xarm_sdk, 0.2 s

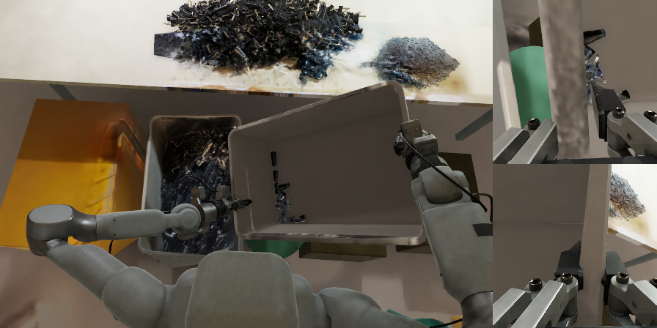R 498 -426 266, 77 -16 -62, 16 -88 44, 12. L 350 5 -100, 35 -65 -67, -2 -73 69, 9. Camera 61 -3 1087, 35 2 -94, 6 -100 0
right.set_servo_cartesian([497.9, -425.8, 266.2, 144.7, -40.7, 35.2])
right.set_gripper_position(105)
left.set_servo_cartesian([350.4, 4.8, -99.7, 134.4, -15.9, 13.6])
left.set_gripper_position(79)

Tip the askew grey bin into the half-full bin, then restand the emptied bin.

right.set_servo_cartesian([510.8, -405.0, 305.5, 139.5, -42.1, 40.9])
right.set_gripper_position(0)
left.set_servo_cartesian([354.4, 8.0, -80.4, 131.1, -17.3, 16.4])
left.set_gripper_position(0)
